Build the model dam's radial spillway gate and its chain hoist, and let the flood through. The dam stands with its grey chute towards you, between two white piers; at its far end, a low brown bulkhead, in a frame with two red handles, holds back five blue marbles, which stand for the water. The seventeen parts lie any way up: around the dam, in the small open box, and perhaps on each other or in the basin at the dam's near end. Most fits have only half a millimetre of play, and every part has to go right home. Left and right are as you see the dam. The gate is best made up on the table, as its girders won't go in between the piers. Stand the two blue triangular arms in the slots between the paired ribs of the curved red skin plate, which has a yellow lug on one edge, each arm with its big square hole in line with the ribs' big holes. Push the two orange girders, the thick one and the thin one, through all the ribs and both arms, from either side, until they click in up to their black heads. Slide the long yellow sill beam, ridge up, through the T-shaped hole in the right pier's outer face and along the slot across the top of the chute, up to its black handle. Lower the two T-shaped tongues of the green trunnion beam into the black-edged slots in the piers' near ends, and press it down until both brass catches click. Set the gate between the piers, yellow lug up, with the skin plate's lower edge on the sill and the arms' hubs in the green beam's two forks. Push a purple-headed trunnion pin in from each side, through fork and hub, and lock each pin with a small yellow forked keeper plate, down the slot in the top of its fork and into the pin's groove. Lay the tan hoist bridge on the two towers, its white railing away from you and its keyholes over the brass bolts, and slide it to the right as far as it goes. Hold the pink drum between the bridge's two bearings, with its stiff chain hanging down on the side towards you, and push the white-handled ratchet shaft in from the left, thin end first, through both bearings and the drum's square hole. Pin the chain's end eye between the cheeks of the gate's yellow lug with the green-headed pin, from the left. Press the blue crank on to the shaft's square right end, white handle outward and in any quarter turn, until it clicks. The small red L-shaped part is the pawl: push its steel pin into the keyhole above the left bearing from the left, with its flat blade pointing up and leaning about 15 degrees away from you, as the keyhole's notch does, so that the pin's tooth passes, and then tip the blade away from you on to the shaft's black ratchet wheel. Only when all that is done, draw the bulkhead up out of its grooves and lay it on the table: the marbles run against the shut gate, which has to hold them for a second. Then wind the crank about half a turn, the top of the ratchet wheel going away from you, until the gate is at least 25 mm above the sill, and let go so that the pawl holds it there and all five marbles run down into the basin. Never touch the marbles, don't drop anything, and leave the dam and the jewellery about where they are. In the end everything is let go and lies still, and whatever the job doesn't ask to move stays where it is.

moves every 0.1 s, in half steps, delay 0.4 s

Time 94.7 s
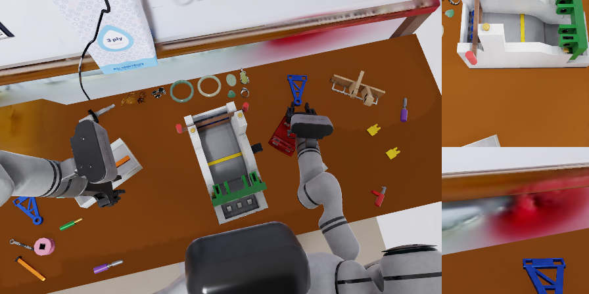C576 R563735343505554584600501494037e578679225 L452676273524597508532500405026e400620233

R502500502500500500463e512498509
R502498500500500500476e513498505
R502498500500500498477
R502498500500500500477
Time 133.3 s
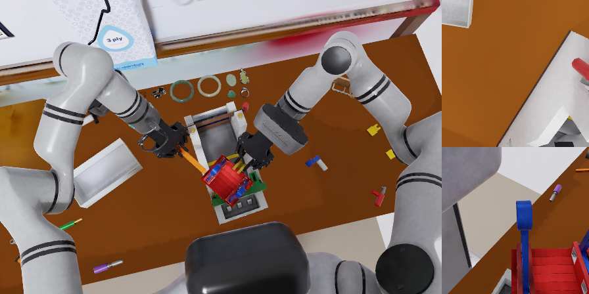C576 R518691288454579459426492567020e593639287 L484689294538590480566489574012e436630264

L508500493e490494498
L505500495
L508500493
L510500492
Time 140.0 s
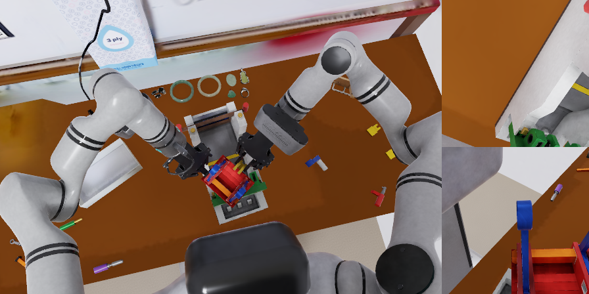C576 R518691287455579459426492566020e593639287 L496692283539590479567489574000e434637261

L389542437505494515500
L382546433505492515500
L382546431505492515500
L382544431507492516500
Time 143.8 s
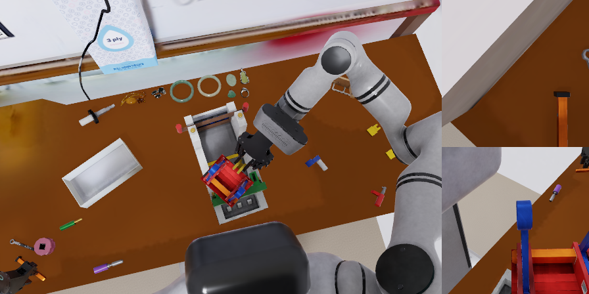C576 R517691287454579459426492567020e593639287 L381733223497600501556501583021e406638177

L499526512
L503522503
L503514503
L503506505500500498478
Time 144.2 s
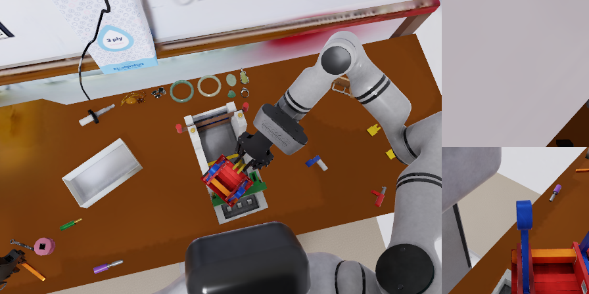C576 R517691287454579459426492567020e593639287 L372736230497600501556501583021e403640186

L503502503500500498478
L503502503500500498489
L503502503500502500492
L503500503500500500492
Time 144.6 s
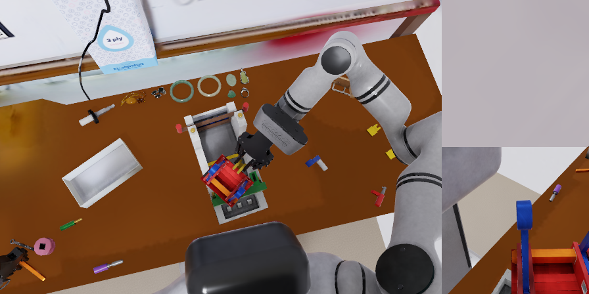C576 R517691287454579459426492567020e593639287 L372739230497600501556500583016e403642188

L503500503500500500492
hold
hold
hold
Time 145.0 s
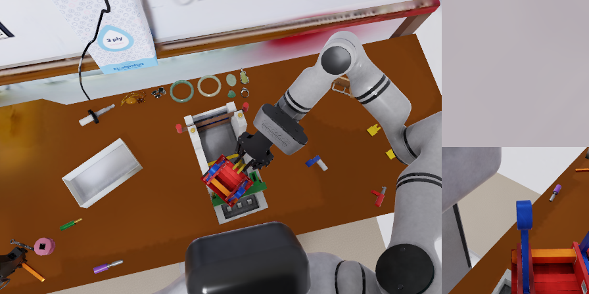C576 R517691287454579459426492567020e593639287 L372740230498600502556500583008e403642188

hold
R485494493498502500490 L500484500
R470488487496502499490 L500468500
R450478477494504499490 L515454516503504495492
R437472472490506498490 L535448528503508488492
R420464464490506498490 L555440547503510486492
R411462460488508497490 L564434561503512486492
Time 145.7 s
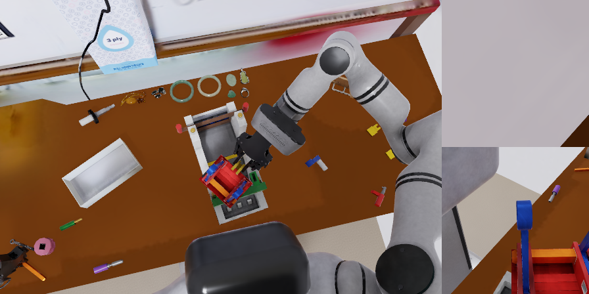C576 R516690287455579459427493568020e591638288 L373738231498600502557500582008e403641188

R406458455488506497490 L570434565501514486492
R406460455487508495490 L570434565501514486492
R409460457488506497490e419492505 L571432567499516487492
R416464461490506498490e420492499 L569432567498514491492
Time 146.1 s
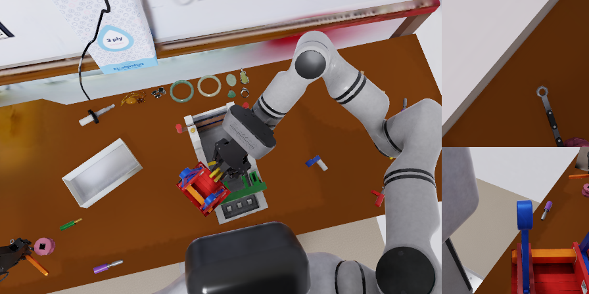C576 R502684280454577456431501572020e582637291 L382727238507600503561494579008e401637190

R428470466491506496490 L571432567497514493492
R433472469493504496490 L572434563495514495492
R444476475492504498490 L574434565495514497492
R452478477494504501490 L573434567496514499492
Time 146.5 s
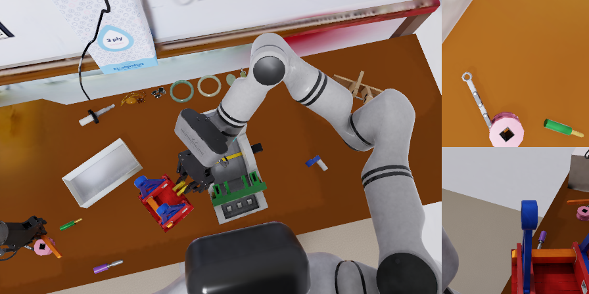C576 R484676272454574451436510576020e567634293 L397713251517599501567488573008e398633200

R462484486496504499490 L575434568496512501492
R470486489496502499490 L576434566494510501492
R483490494 L574436565496510501492
R492494498 L570438563497508503492
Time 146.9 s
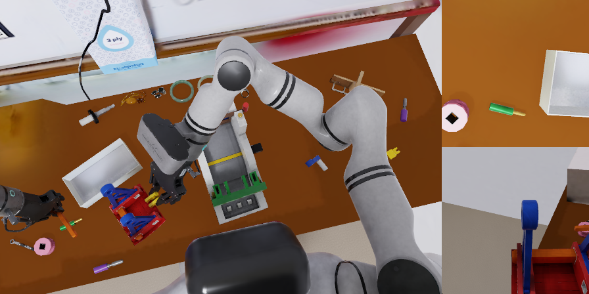C576 R473672266455573449438516577020e556631292 L410702262520598496572489569008e397630214

R498498502 L564444553497506503492
L557450547497506503492
L547460537497504503492e536450549
L542466532499504504492e533450538
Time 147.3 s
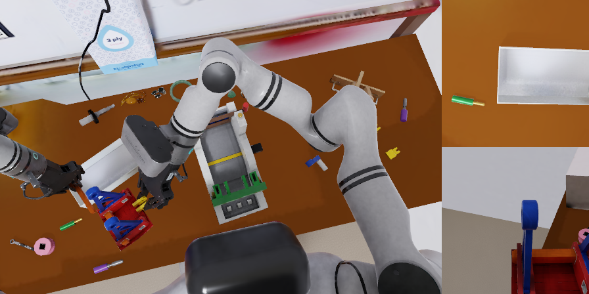C576 R468669264455572448440519578020e551629291 L427687276518598490576493564008e403623236

L529474519
L524484501
L511494494
L504496499e498490498
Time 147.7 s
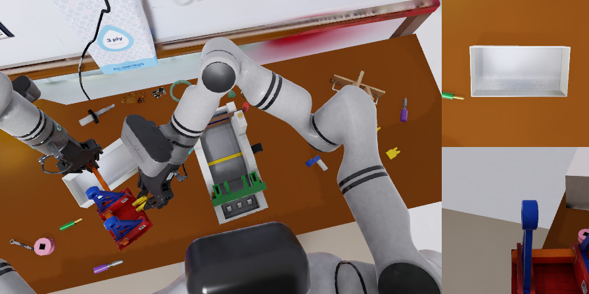C576 R468669264455572448440519578020e551629291 L438678284515598486578497562008e411616249

hold
L502498502
hold
hold
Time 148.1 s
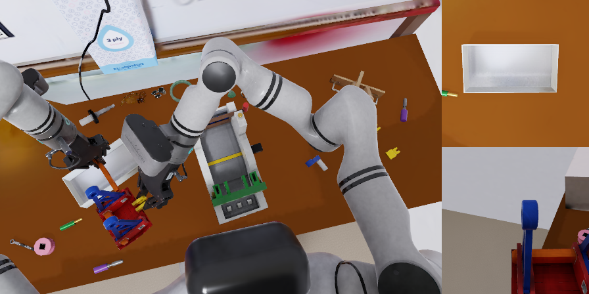C576 R467669264454572448440519578020e551629291 L441676285514598486579497562008e413613251

hold
L502498502
L504496499
L505498495
L506498493e495482493
L504498493e494478490
L503496497
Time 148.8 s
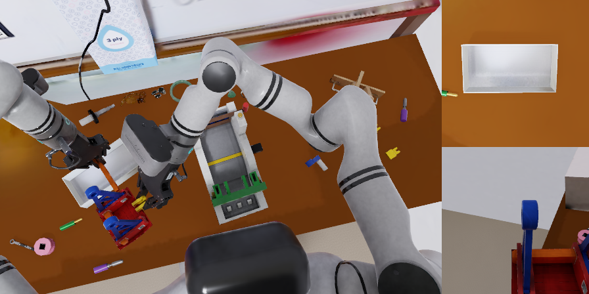C576 R467669264454572448440519578020e551629291 L442675285514598487579497562008e412611250

L503498495
L504500493
L504500493
L506498493
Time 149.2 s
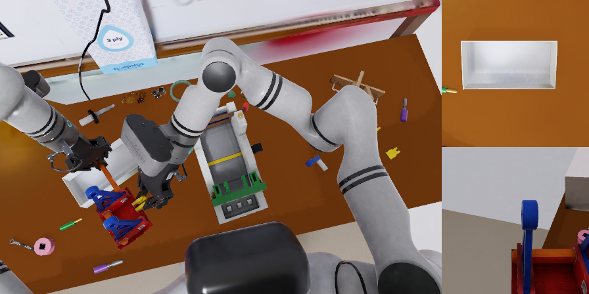C576 R467669264454572448440519578020e551629291 L443675284514598487579497562008e411609249

L506498491e495484493
L506498489e494482490
L506496491
L503498495
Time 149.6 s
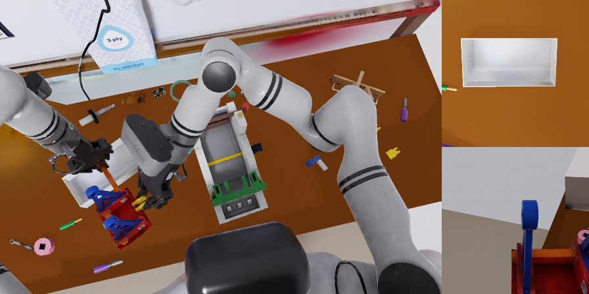C576 R467669264454572448440519578020e551629291 L444675283514598487579497562008e411608249

hold
hold
hold
L506500493
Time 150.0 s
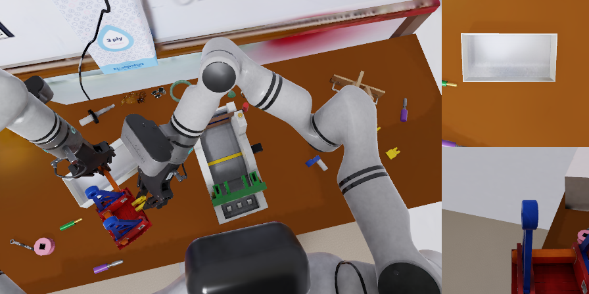C576 R467669264454572448440519578020e551629291 L445674281514598487579497562008e410606247

L512498484
L514496483
L512496482
L512496482
L512496482
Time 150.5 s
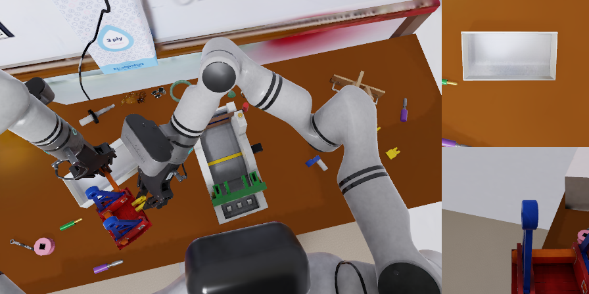C576 R467669264454572448440519578020e551629291 L446674280514598487579497562008e410606247

L506496491
L506498491
L508498490
L508496490
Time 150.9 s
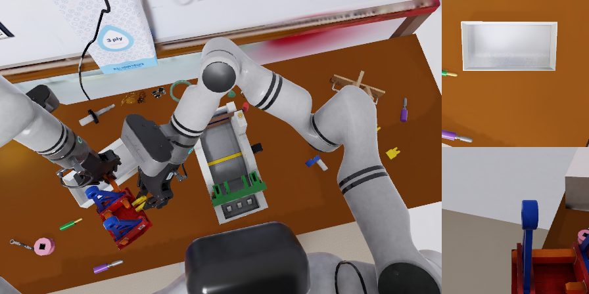C576 R467669264454572448440519578020e551629291 L449673276514598487579497562008e409606246

L506496491e497488493
L508498490e497488493
L508498490
L506498493
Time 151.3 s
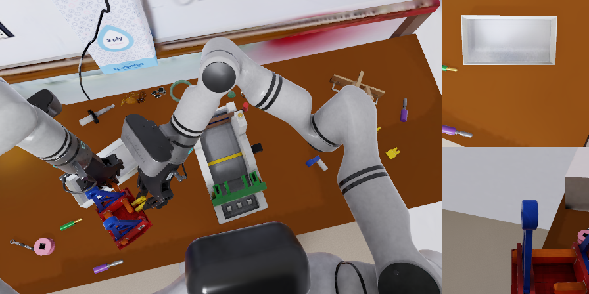C576 R467669264454572448440519578020e551629291 L450672274514598487579497562008e409605245

L503498497500500500514
L500498500500500500509
L500500500500500500506
hold
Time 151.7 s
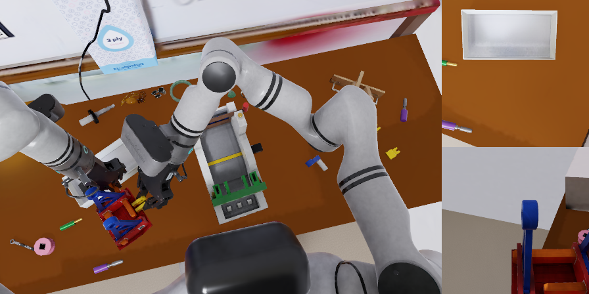C576 R467669264454572448440519578020e551629291 L452672272514598487579497562008e408603244

hold
hold
hold
hold
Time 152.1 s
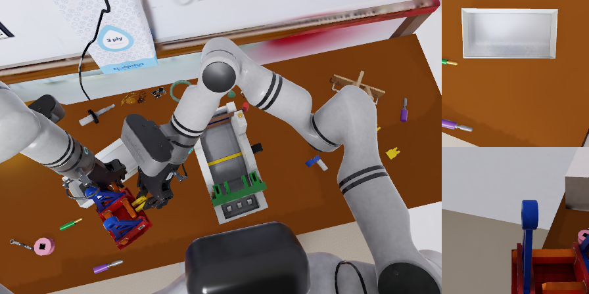C576 R467669264454572448440519578020e551629291 L452672272514598487579497562017e408603244

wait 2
L497480503
L494460507
L482474525
L471498539498502500500
L475528529498500502483
L486544517500498502483
L498534500500500500492
L507520487
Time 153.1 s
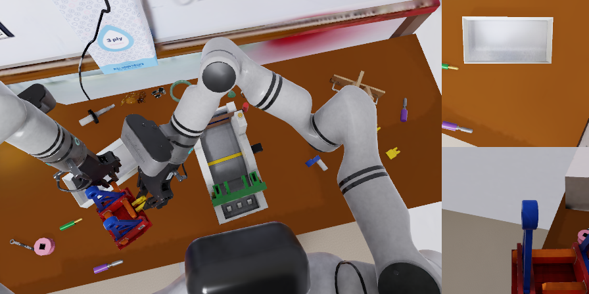C576 R467669264454572448440519578020e551629291 L449667276515598487579496561017e409602245

L511506486
L508500490
L508498490
L509498488
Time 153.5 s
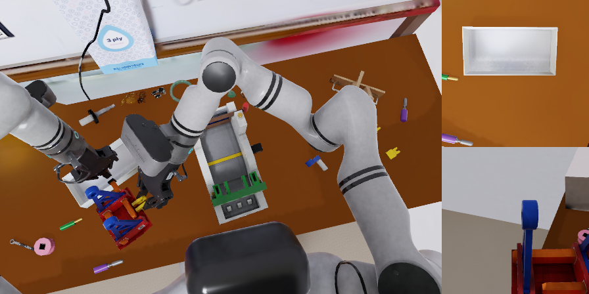C576 R467669264454572448440519578020e551629291 L447673278514598487579497562000e410605246

L509498488
L508498490
L508498490
L509496488
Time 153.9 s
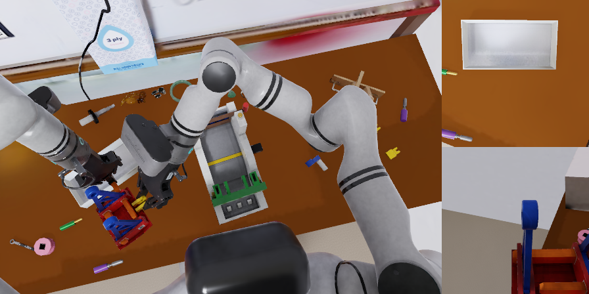C576 R467669264454572448440519578020e551629291 L449673276514598487579497562000e409605245

L509496486
L509498488
L511498488
L511498488
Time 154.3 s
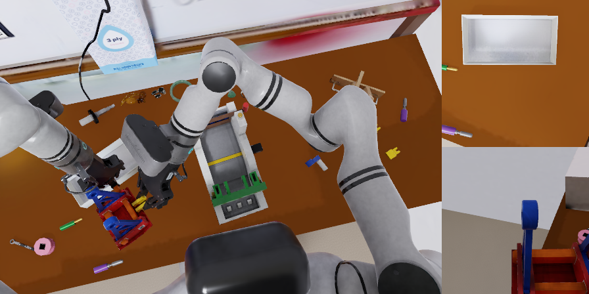C576 R467669264454572448440519578020e551629291 L451673274514598487579497562000e409604245

L508498490
L506498493
L503500495
L503500495
